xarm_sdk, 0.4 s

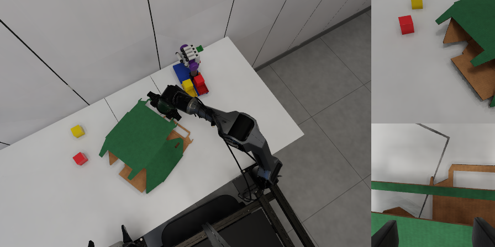R 444 -80 129, 26 11 -96, -89 -36 -28, 57. L 102 291 247, 84 -7 -54, -10 -99 -3, 100. Camera 79 19 1038, 27 -16 -95, -51 -86 0
right.set_servo_cartesian([444.2, -80.2, 128.6, -163.7, 0.2, -67.8])
right.set_gripper_position(487)
left.set_servo_cartesian([101.6, 291.2, 247.2, -177.3, -57.4, -8.0])
left.set_gripper_position(850)

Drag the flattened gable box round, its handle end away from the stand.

right.set_servo_cartesian([446.0, -79.1, 94.7, -168.0, 0.2, -67.7])
right.set_gripper_position(493)
left.set_servo_cartesian([101.7, 291.1, 247.3, -177.4, -57.5, -8.0])
